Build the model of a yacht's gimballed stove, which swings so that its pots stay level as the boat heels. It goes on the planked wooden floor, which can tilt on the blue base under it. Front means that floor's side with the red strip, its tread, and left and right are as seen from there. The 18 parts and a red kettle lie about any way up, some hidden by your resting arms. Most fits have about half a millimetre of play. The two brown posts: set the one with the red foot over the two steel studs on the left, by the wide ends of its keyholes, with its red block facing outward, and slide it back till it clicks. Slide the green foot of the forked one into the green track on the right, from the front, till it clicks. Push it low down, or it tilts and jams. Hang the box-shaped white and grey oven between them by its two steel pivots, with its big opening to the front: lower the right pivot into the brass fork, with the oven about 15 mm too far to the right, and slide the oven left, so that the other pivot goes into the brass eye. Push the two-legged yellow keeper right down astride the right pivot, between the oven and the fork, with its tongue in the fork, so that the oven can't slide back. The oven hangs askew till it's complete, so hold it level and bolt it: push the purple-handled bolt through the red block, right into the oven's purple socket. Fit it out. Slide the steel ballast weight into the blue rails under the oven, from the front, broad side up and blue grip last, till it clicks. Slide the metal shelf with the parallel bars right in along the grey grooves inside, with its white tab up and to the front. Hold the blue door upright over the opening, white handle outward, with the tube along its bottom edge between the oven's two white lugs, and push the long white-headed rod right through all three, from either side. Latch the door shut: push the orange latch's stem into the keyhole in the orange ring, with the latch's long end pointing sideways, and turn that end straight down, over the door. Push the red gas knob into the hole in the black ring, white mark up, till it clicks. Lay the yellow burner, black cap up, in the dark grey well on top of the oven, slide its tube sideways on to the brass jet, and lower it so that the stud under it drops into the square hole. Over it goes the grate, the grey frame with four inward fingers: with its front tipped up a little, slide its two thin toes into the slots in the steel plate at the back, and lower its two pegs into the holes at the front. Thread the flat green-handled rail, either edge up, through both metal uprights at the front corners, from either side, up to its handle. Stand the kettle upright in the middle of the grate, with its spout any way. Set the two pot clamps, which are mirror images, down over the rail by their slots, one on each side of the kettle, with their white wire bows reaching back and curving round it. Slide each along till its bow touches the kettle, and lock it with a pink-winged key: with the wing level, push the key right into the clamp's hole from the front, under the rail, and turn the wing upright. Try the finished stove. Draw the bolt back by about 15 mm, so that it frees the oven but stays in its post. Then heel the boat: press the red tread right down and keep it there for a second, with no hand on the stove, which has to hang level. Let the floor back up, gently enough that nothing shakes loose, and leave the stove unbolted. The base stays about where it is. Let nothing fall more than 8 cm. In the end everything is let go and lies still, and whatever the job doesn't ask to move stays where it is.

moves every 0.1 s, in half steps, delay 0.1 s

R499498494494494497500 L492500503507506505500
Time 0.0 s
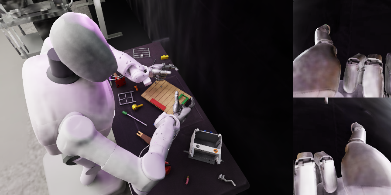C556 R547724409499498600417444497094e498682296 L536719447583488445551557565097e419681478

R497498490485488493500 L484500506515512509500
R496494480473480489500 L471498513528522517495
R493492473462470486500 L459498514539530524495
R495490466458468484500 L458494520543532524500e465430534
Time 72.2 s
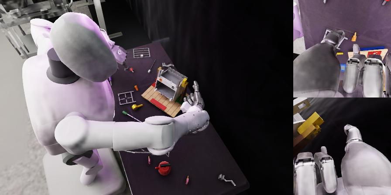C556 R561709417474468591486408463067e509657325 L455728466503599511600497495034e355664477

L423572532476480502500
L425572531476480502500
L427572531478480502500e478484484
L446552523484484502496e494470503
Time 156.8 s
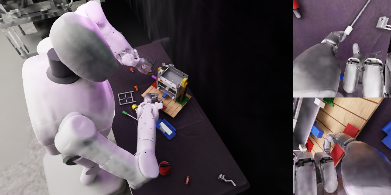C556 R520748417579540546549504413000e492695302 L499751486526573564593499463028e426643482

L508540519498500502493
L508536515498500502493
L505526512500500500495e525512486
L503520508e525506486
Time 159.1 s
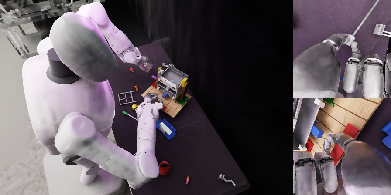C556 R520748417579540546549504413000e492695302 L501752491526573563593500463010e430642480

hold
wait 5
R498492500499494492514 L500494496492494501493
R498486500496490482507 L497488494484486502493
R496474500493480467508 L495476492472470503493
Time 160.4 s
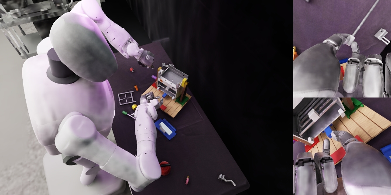C556 R518740418577514562564474427014e494690300 L499745487506591542600495497010e422638484

R494460501487470449505 L491466487458456502493
R494460499485472449500 L491466487458456502493
R494462499485474447500 L493464487458454500493
R496474498490482463514 L493464487458454500493
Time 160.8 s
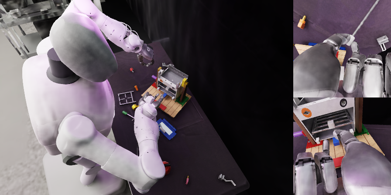C556 R517731418562493578561442446020e498684298 L498737484495599511595501531010e414638486

R498484500494490478514 L491464487458454500493
R500490500495494486524 L491464487458454498493
R500492500497496488518 L491464489458454498493
R496488500491490469509 L491466489460454498493
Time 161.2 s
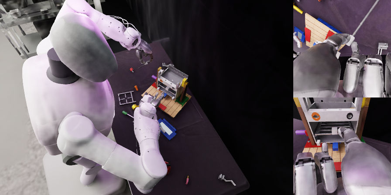C556 R516727418554487583555430454045e499680298 L496729480498597477579516559010e405639489

R494482501483484451500 L491466487460454498493
R494490501483484453507 L493464487460454498493
R496500500486488459507 L493464487460454498493
R496506500489492469516 L491466487462452498493
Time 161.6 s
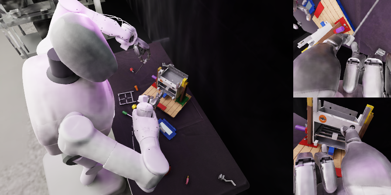C556 R515725418540481590534412467053e501678299 L494722477512586450556536575010e396641490

R498506500492494477513 L491468487462450500493
R496510500488492463507e497512506 L491482487462450500493
R494516501485490447500e495518511 L491494487464452499493
R492520501482492443500 L491508487464450501493
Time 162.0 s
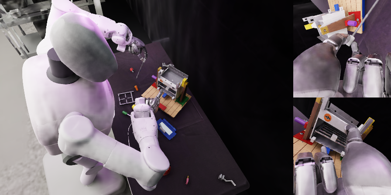C556 R514727418529480594510403476067e501678301 L493716474534569436528557577010e388643490

R492518501484494441500 L491518487464450503493
R492516501484494441500 L489524485464450505493e496500500
R492518501484494441500e469558493 L491524485464450505493e502498500
R492520501484496441500e461566488 L492522485467450507493
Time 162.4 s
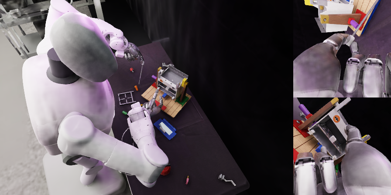C556 R512731419515482597467406487067e500683304 L491720471557553437499577564010e385645490

R492522499484496443500 L491526485465450509493
R494514501490496459500 L490524483465450511493
R496510500493498473500 L490524483467450511493
R498504500497500486500 L490526483465452513493
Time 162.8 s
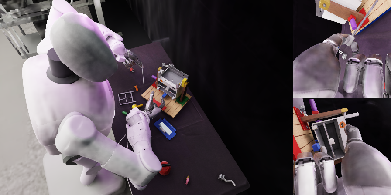C556 R510734419506487599436423494067e494692303 L489725468576542450474590536010e386646490

L490526483465452515493
Re483518488 L490524483465454515493
Re478522484 L490526483464454518493
L491526485464454520493
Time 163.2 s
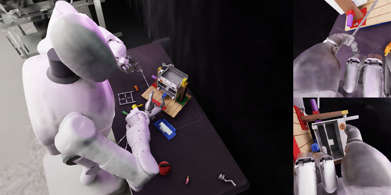C556 R510735419506488599434425495067e492695302 L487730465586540468457590498009e389649490

L491526485464456520493
L490526483462456520495e524498502
Re474524484 L490526483462456522500e526494501
Re470528483 L502536498473470515500
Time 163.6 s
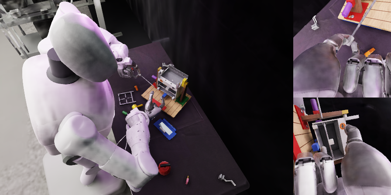C556 R510734419506488599433426495067e491696302 L485736461587547486452577458007e393651490

R502504498 L509552507483480510496
L504534504490490505496
L502508500
hold
